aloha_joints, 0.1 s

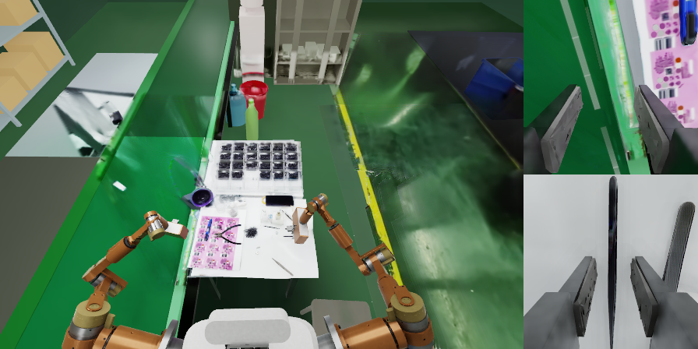R joints 140 -77 -111 -76 48 106 -49, 497 -211 17, 1 18 -98, 100 -2 0, 20. L joints 50 68 -60 -112 -46 112 -46, 461 364 124, 20 -5 -98, -26 -96 0, 30. Camera -77 -18 1234, 63 -2 -78, -3 -100 1
[0.865, 1.187, -1.051, -1.948, -0.803, 1.948, -0.796, 0.36, 2.444, -1.343, -1.939, -1.333, 0.839, 1.848, -0.857, 0.24]

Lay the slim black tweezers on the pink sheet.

[0.866, 1.191, -1.047, -1.946, -0.798, 1.944, -0.799, 0.36, 2.441, -1.344, -1.941, -1.330, 0.836, 1.842, -0.860, 0.22]
